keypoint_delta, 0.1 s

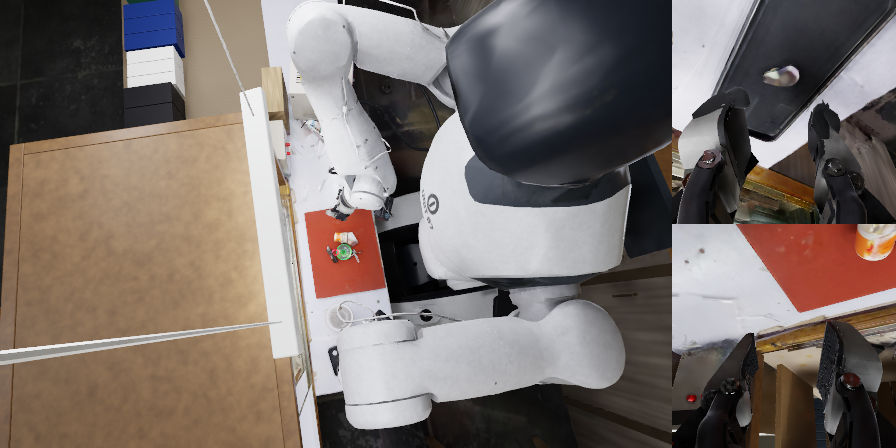R 4 988 295, -29 95 7, -26 -1 -97, 42. L 66 1031 -108, -1 100 0, 77 0 -64, 36. Camera 1094, 0 97 24, 100 0 0

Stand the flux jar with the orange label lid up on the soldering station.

R508510479495500495503500502 L500500500496500503503500497
